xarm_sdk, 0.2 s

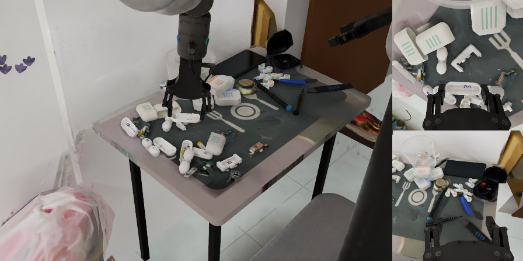R 254 -219 162, 79 14 -59, 16 -99 -2, 72. L 405 115 55, 7 6 -100, -77 -63 -9, 60. Camera -119 650 579, 54 -58 -61, -73 -68 0
right.set_servo_cartesian([254.5, -218.9, 161.8, -178.1, -53.7, 7.6])
right.set_gripper_position(850)
left.set_servo_cartesian([405.3, 114.8, 54.9, -174.9, 0.2, -50.6])
left.set_gripper_position(709)

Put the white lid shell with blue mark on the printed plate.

right.set_gripper_position(843)
left.set_servo_cartesian([373.9, 53.8, 57.9, -176.6, -0.3, -39.3])
left.set_gripper_position(583)
